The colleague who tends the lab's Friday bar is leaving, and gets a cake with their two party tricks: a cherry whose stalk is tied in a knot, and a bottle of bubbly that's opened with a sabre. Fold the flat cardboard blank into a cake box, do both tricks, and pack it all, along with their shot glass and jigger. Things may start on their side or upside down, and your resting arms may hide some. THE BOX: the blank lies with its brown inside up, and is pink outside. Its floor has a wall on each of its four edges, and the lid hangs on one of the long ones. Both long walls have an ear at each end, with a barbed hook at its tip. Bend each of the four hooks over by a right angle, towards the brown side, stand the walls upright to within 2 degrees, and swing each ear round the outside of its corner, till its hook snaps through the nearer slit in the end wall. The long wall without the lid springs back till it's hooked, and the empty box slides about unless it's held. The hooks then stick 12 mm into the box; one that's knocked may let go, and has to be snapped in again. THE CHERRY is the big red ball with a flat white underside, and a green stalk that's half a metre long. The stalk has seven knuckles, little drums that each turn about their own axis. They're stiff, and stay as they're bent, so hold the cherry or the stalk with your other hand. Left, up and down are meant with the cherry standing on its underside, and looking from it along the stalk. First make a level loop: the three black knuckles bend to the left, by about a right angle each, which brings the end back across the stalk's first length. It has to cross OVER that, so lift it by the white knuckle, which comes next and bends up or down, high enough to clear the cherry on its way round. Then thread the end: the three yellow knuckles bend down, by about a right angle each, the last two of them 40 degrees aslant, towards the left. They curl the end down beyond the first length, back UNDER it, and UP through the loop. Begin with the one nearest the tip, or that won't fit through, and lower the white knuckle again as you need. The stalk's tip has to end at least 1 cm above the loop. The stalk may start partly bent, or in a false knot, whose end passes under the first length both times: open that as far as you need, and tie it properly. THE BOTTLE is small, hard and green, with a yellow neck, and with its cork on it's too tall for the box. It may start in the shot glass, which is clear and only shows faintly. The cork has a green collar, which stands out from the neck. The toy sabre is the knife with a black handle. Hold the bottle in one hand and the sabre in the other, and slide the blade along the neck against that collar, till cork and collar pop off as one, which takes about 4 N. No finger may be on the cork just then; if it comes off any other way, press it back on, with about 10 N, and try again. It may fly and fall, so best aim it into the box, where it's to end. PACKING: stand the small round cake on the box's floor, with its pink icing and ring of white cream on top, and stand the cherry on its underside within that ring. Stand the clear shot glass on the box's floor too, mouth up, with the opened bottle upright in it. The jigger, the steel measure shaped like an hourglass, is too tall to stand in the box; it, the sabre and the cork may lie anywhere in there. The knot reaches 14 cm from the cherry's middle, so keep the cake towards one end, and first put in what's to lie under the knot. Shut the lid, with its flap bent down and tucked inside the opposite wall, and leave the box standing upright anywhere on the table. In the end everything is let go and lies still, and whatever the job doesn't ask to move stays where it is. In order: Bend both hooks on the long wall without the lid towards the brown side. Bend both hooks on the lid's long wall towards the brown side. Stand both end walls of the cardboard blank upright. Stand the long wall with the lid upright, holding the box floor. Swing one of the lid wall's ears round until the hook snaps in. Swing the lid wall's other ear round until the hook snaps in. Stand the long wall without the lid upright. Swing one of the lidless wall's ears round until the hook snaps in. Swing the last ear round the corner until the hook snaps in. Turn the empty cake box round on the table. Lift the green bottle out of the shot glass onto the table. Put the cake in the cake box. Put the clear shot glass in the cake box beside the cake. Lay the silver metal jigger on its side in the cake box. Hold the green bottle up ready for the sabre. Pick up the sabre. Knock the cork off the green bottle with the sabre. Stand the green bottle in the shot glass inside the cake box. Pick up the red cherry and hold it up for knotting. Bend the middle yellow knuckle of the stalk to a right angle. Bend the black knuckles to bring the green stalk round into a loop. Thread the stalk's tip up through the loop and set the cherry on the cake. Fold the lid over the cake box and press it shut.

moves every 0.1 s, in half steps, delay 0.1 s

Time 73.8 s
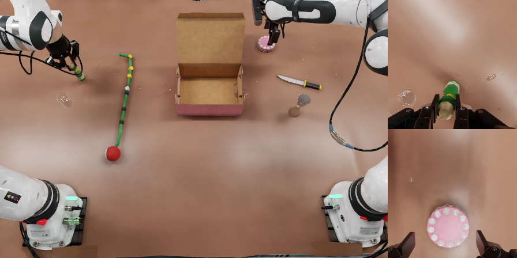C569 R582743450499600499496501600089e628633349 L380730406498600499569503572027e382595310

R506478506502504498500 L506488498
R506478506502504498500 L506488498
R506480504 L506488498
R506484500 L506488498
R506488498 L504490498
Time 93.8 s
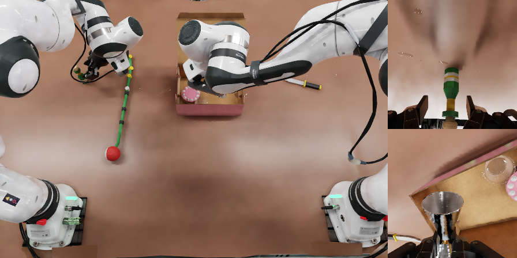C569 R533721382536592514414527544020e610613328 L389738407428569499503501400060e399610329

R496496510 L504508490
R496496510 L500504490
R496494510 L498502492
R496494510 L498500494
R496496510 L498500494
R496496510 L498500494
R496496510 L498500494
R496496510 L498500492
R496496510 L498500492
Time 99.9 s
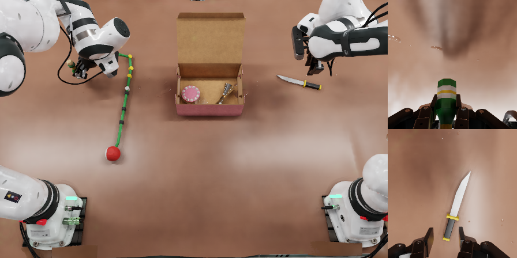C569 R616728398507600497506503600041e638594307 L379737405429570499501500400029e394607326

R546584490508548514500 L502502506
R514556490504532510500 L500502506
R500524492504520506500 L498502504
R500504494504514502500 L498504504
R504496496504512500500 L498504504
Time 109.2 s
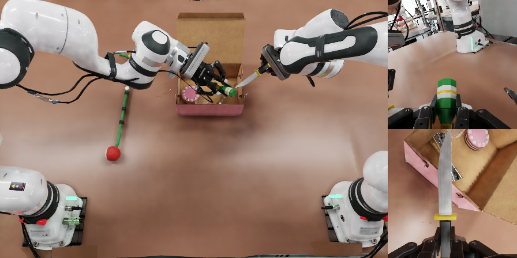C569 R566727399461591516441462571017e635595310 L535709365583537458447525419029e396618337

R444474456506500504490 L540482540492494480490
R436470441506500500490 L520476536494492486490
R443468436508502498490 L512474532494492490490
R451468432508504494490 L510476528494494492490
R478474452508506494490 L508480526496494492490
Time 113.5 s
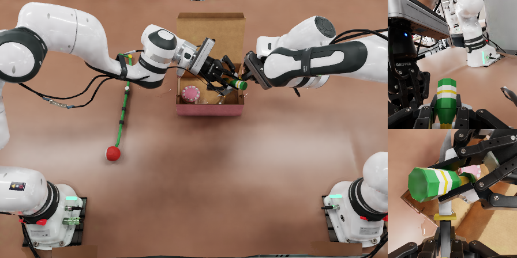C569 R548718386458589515440460569017e629592299 L542707370587525458452527416029e397628344

R490486514
R494488516
R494490516
R494490516
R494490514
R494490514
R494490514
R486496520 L504500496
R480502526 L506496494
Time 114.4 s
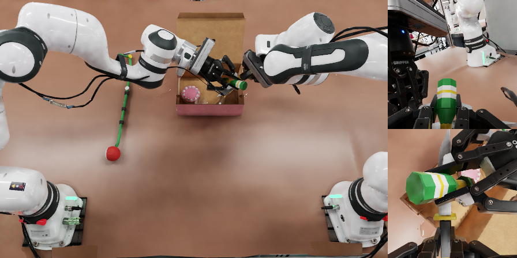C569 R547717386458590514438461568017e629592300 L542707370587525458452527416029e397628344

R470510530 L510494490
R460516532496502504490 L512492488
R452522532494504508490 L516490486
R446526536494504510490 L518486482
R444528536496504510490 L518488484
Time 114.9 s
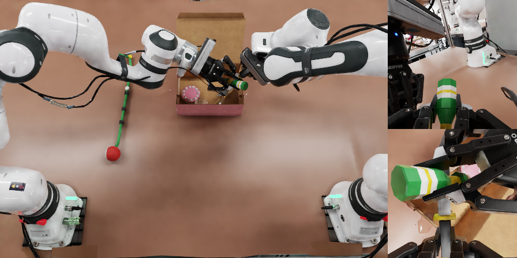C569 R546718389461591514436463567017e630593303 L543706369588525458453528416029e398628344

R442530536496504510490 L516486484
R450526530496504510490 L514484486
R462526516496502508490 L508488496
R474524510496500506490 L502492504
R480522506 L500492508
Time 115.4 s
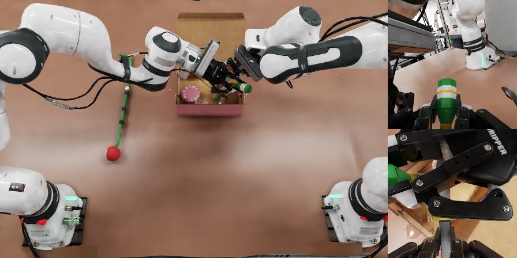C569 R541719393459590513438462568017e630596311 L545705366587524457452528417029e399628343

R482520504 L500492510
R482520504 L500492510
R482522504 L500492510
R482522504 L500492510
R484522504 L500492510
R484522504 L498492508
R484522504 L498494506
R484522504 L498496504
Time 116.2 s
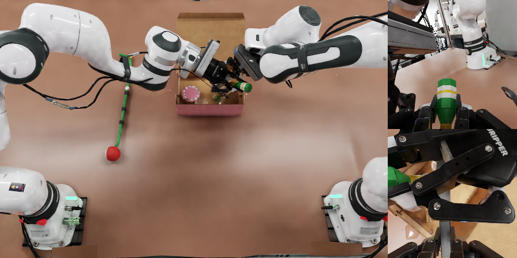C569 R541719393459590513438461568017e630596311 L545705367587524458452528417029e399628343

R484522504 L498496502
R484520504 L498496502
R486516502 L498496502
R490510502 L498496502
R494504500
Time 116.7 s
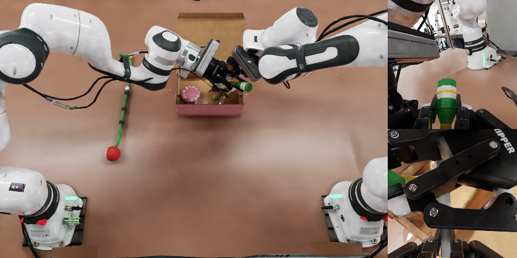C569 R539722394458590512438461568017e631598315 L545705367587524458452528417029e399628343

hold
R500494498
R502494498
R504494498
R504494498 L496502498
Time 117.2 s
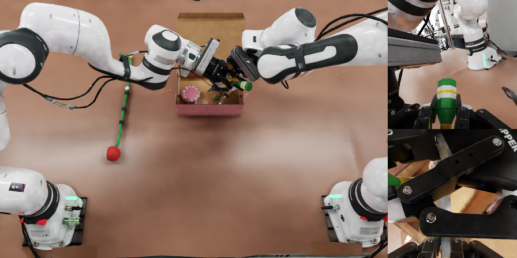C569 R538723394457589512438461569017e631599316 L546704368588525458453528416029e399627343

R504496498 L496504496
R504496498 L496504496
R504496498 L496504496
R504496498 L478494476
R504496498 L458484456
R504496498 L439476437
R504496498 L423468425
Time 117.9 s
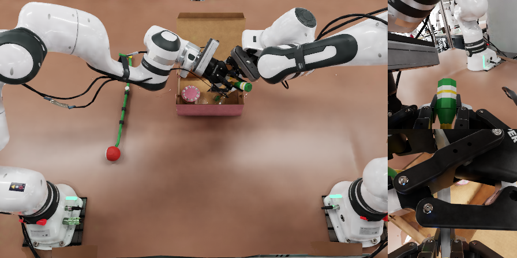C569 R538723394457589512438461569017e631599316 L544702364588524458453525415029e397624341

R504496498 L404490443490488522490
R504496498 L390516463476474544490
R496494504506518496490 L380534481463464562490
R486492510510534492490 L378538489457458570490
R480492510512544490490 L378534491457456570490
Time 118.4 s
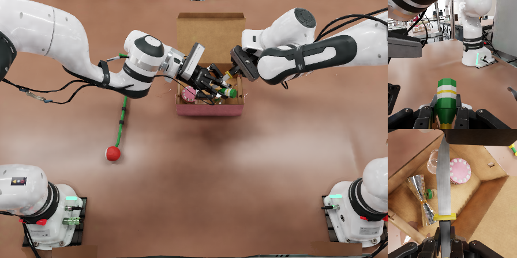C569 R538723396459590516443461572017e628599315 L527705359586538466464499407029e391610330

R476488506512544490490 L380532493457456570490
R478484506512544492490 L382530493457458568490
R484484512512542494490 L384530495459462566490
R488486518512542494490 L388530495461464566490
R488490520510542494490 L392530491461466564490
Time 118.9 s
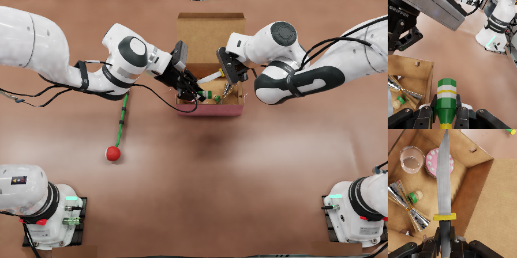C569 R533722396470590532461458582017e619598310 L509710361575561475497464407029e390598315

R486494524510548492490 L396532487459468562490
R484498524510552488490 L398532487457468562490
R474500530514562486490 L398534487455466564490
R464504536516572484490 L398538489455464566490
R470510534512552486490 L398540491453462568490
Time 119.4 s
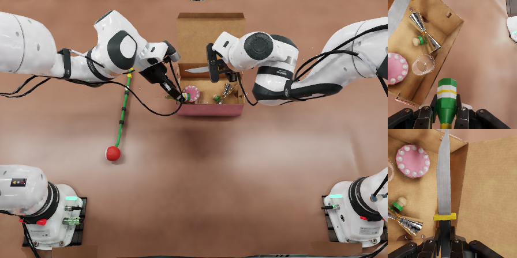C569 R529719399487588547489452587017e612599306 L489716361553579471539447425029e390595307

R478516530508530490490 L402542493451462568490
R492520526504512494490 L408544497449462570490
R510520526502506494490 L414550501449462570490
R514516520500502494490 L424564503447460568490
R510512512 L432576505445460568490
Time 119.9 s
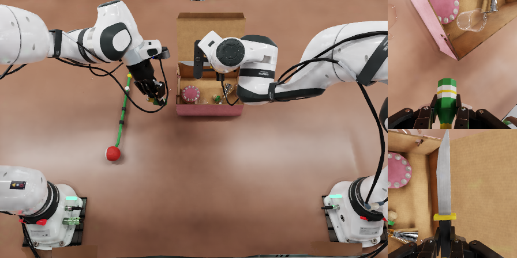C569 R525719401498586552503448586017e605602306 L468721360527586457580455460029e390596310

R506512508 L440588506443460568490
R506514508 L444594508443460570490
R506514508 L458608510450468560490
R506514508 L470620510458476552490
R506514508 L484598508472490534490
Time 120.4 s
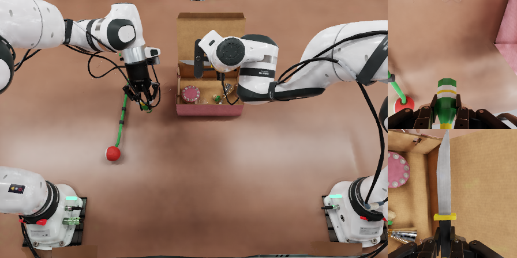C569 R525719402498585552503448585017e605602306 L456734360510574433599488501029e392608328

R506514508 L492568506484500520490
R506512508 L496538504492506510490
R504510506 L494518504496508506490
R502506506 L490510502498510506490
R502502504 L488512500498510506490
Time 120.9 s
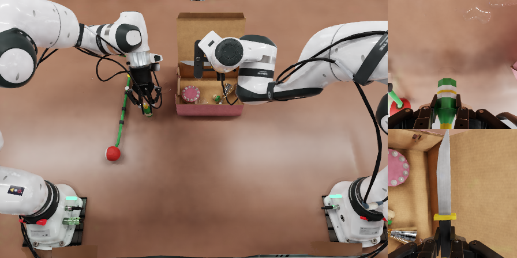C569 R526720402500586552503448586018e604603307 L456741361509570429600494506029e395617336

R504500504 L486514496498510506490
R504500502 L486516496498510506490
R504500502 L486516494498510506490
R504500502 L486516494498510506490
R504500502 L486516494498510506490
R504500502 L486516496498510506490
L486516496498512506490
L490516496498510504490
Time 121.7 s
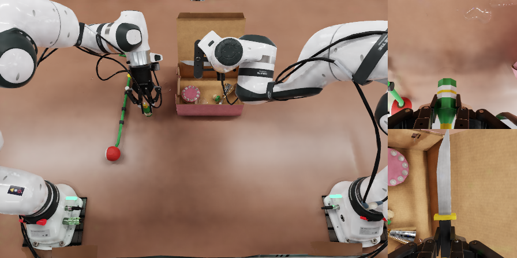C569 R526720402500586552502448586018e604603307 L456741361507570429600495505029e395617336

L492516498498508502490
L492516500498506502490
L492516500498506502490
L492516500498506502490
L494516500498506502490
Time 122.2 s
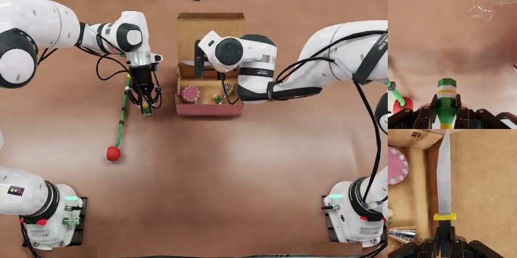C569 R526720403500586552501448586017e604603307 L456741360506570429600496505029e395617336

L494516500498506502490
L496514500498506502490
L496514500
L498512500
L498512500
L498512500
L496512500
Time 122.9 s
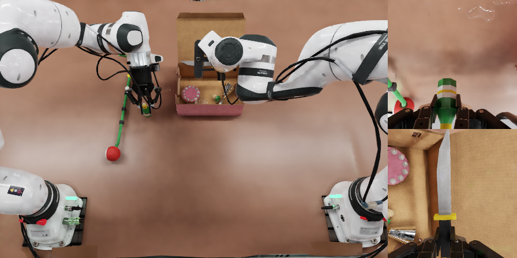C569 R526720403500586552501448586017e604603307 L455742360505570429600496503029e395617336

L498512500
L500508502
L500506502
hold
hold
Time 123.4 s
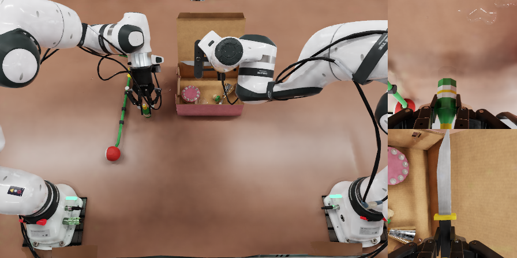C569 R526720403500586552501448586017e604603307 L455743360504570428600497502029e396618337

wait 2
R504528500504502498490 L498510500
R508558500508504498490 L500518498
R506586498508504498490 L500524498
R502606496504504500490 L502530500
R496610496 L504532502
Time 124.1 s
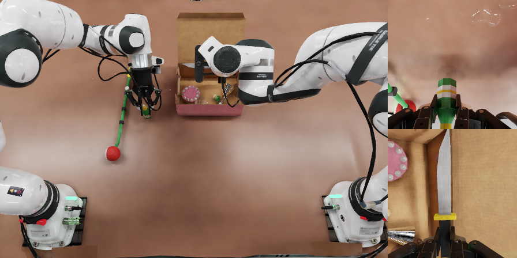C569 R528727403503584554501446584017e601605309 L454744360503569428600498502029e396619338

R494606500 L506534504
R490586504 L506526504
R488572506504500506490 L504516504
R486556506504500506490 L504510504502500498522
R488546504504500506490 L504508504502500498522
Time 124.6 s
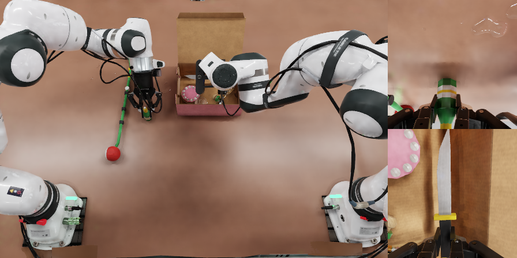C569 R529744402503584554501446584017e594613313 L455748359503568427600498502029e397622340

R488528502 L504508504502500498522
R490516502 L502508504502500498514
R490506502502502504516 L502496506526500498500
R490502502502502504516 L500486508548500500500
R492502502502502504516 L496472502568500503500
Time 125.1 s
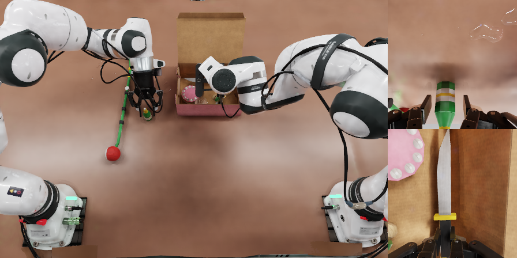C569 R528749402503584554501446584022e592615314 L456750361503572430600497502051e397620338

R494504500502502504507 L486450488578500507500
R500484494 L476436480582498507500
R504462490 L468434478584498507500
R504424490 L462440478582496507500
R506390488 L462446480582496507500
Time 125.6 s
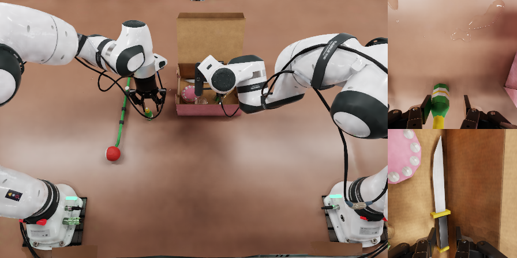C569 R527747403502584555501445584033e593614314 L459745365502595470600499501051e397603319

R512362482 L464460480558496504500
R516348476 L468472480534498500500
R566374469 L470484486516498500500
R612404465494502500500 L472492498508498498500
R656434461492502500500 L478496500506496498500
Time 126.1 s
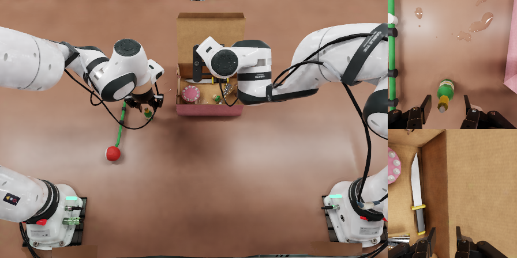C569 R527723405502582558501442582033e603605308 L457739362499600497600501501051e395594303

R676448457492500502500 L482496498506498498500
R680448457494500502500 L484496496
R674444455496498504500 L486496494
R670442455496496506500 L486496494
R666440453496496506500 L486496494
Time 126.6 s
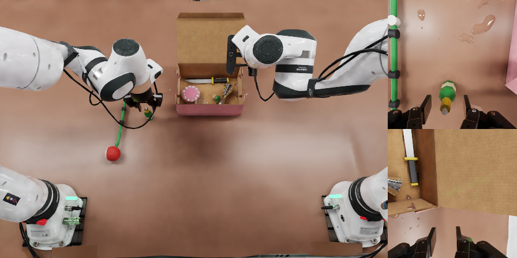C569 R557712404505583556502444583033e622594299 L456739363499600497600501501051e395594303

R664440455498496506500 L486496494
R662440453498496508500 L486496494
R652444453498496508500 L484494494
R644446455498496508500 L486492496
R594464457498496510500 L488490500
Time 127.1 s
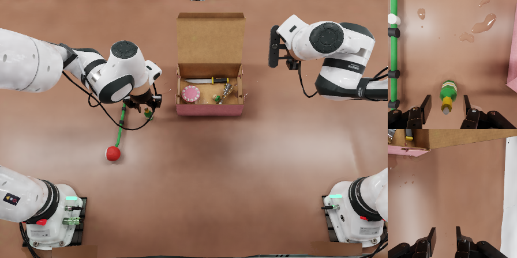C569 R591700402506583555501444583033e642589284 L455740362500600499600500501051e394594302

R546482460498498510500 L494492502
R508498464498498510500 L496494502
R490508470496498510500 L496496502
R488510476496498508500 L496496502
R488506480496498508500 L496496502
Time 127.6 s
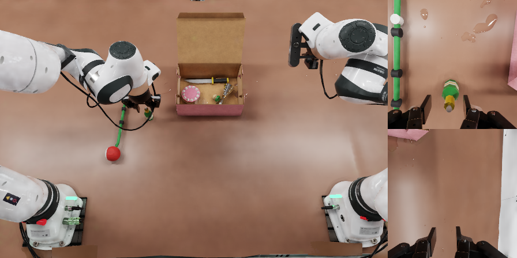C569 R598697400505583556501444583033e650589276 L455739362500600499600500501051e394593301

R488506480498498508500 L496496502
R488506480498498508500 L498496500
R488506480498498508500
R490506480498498508500
R490506482498498508500
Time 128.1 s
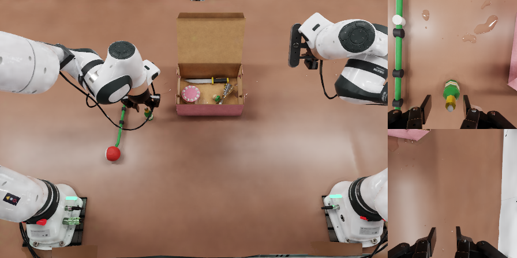C569 R598697399505583556500444583033e649589276 L454739362500600500600500501051e394593300

R492504482498500508500
R494502486498500508500
R494500486498500508500
R496500486498500508500
R496502486498500506500
R496502486498500506500
R496502486498500506500
R496502486498500506500
R496502486498500506500
R498500486498500506500
R498498490
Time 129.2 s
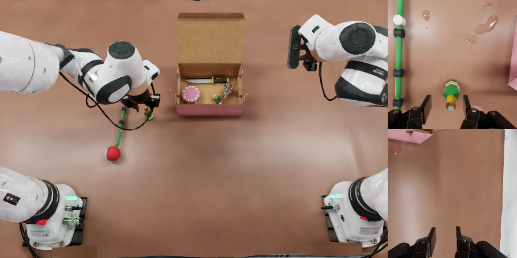C569 R597698398503583555501445583033e650589276 L454739362500600500600500502051e394593300

R500496494
R502496496
hold
hold
hold
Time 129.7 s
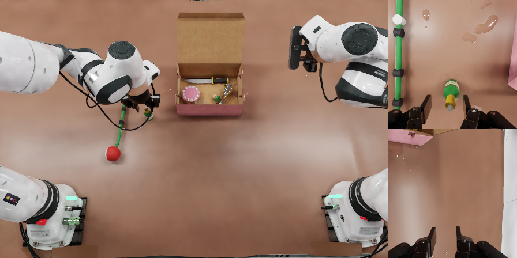C569 R597697397502583555502445583033e650589275 L454739362500600500600500502051e394593300

hold
hold
hold
hold
hold
hold
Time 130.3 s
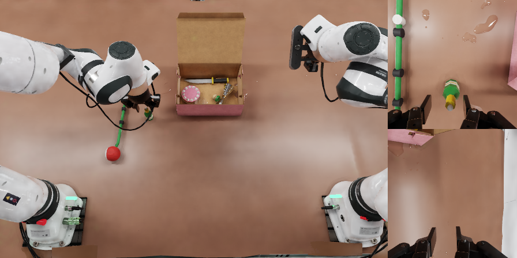C569 R597697397502583555502445583033e651589275 L454739362500600500600500501051e394593300

hold
L498502502500498500460
L498502502500498500460
L500502502500500500460
L500502500500500500468
L500502500500500500484
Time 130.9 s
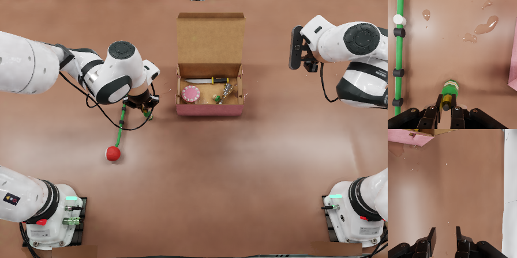C569 R597697397502584555502445584033e651589275 L454739362500600500600500502016e394593300

L500502500500500500485
L500502500500500500485
hold
L502466500
L506430502
L534390506
L562358511498502500490
L598350513
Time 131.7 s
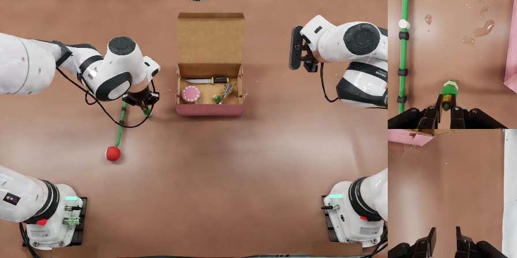C569 R597697397502584555502445584033e651589275 L455732363498600501600501502016e393592297

L624360513
L648384513494502496490
L662408515492502496490
L676440521492502496490
L684466530490504498490
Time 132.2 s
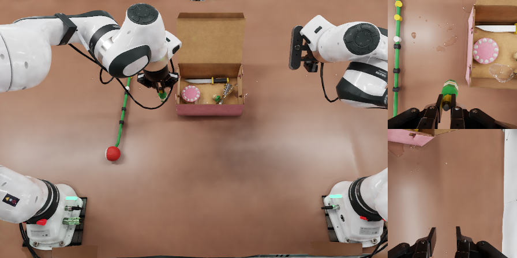C569 R597697397502584555502445584033e651589275 L476706367499600504600501501016e394592293

L680516535490504500490
L676556535490504500490
L628562527490502502490
L582552519490502502490
L540528512492502502490
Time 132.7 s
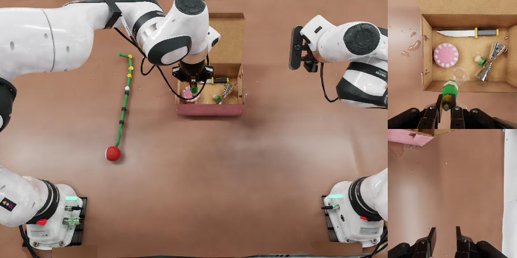C569 R597697397502584555502445584033e651589275 L504709371501600502600499499016e405600309

L518506510
L508494506
L506494502
L504496500
hold
